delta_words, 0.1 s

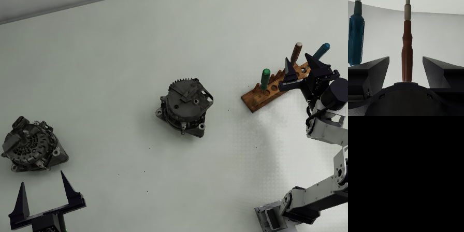R 359 780 458, -19 18 97, -98 7 -21, 56. L -317 751 103, -33 1 94, -94 -12 -32, 88. Camera 967, 0 94 34, 100 0 0

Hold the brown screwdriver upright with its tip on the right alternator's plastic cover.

R left 4 up 1 away 8 tipleft 1 close 1
